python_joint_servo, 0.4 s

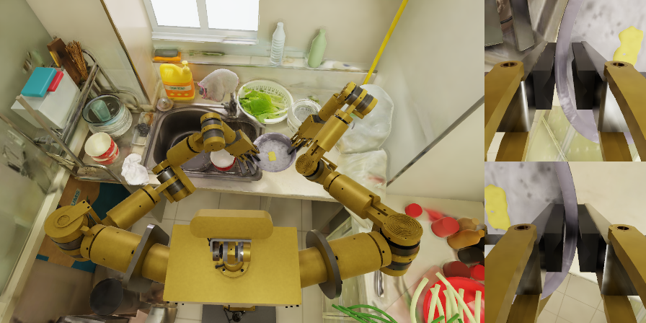R joints -28 108 135 -95 -45 137 -41, 455 -221 332, -4 32 -95, 17 -93 -32, 9. L joints 13 114 -50 -65 -41 107 -99, 417 -62 322, 14 -40 -91, 31 -85 42, 12. Camera -154 -27 1359, 47 2 -88, 3 -100 -1
right.servo_j([-0.480, 1.878, 2.351, -1.654, -0.782, 2.391, -0.716])
right.gripper.move(0.009)
left.servo_j([0.222, 1.988, -0.881, -1.128, -0.717, 1.860, -1.728])
left.gripper.move(0.012)

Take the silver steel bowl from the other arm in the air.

right.servo_j([-0.480, 1.876, 2.351, -1.654, -0.785, 2.389, -0.720])
right.gripper.move(0.000)
left.servo_j([0.222, 1.987, -0.881, -1.128, -0.718, 1.861, -1.727])
left.gripper.move(0.034)
